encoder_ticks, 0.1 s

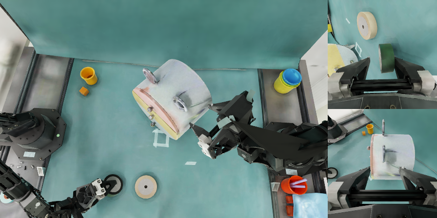R joints 27 -20 28 -56 69 84, 3 -121 304, 56 60 -57, 74 -68 1, 66. L joints -57 16 39 63 56 -47, -178 166 52, 39 -63 -67, -36 57 -74, 51. Camera -202 -29 873, 37 2 -93, 6 -100 0
2355,1817,2368,1411,2833,2999,66,1398,2226,2493,2767,2685,1514,51

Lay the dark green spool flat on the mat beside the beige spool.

2355,1811,2360,1411,2836,2996,66,1381,2208,2494,2751,2698,1524,52
